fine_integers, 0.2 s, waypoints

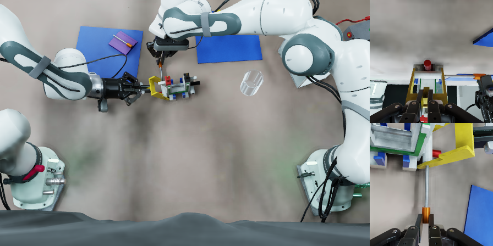R 424 96 41, -32 22 -92, -16 95 28, 12. L 286 142 73, 18 -89 -42, 98 20 -1, 10. Camera -172 1 1146, 29 0 -96, 1 -100 1
42422,9584,4052,2964,-28016,-3667,1247,28606,14174,7333,13347,16398,-8672,990

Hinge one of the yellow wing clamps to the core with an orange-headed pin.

41363,9728,3957,3324,-27950,-3608,0,28419,14282,7138,13396,16343,-8555,1
